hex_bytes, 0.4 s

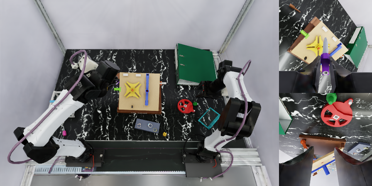R 321 826 488, -19 97 15, -7 14 -99, 40. L -133 621 451, -9 56 82, 68 -57 47, 17. Camera 968, -1 86 51, 100 1 0

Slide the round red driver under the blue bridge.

95296299C74281F9548A67F47EA8007FF7F67FBFFF
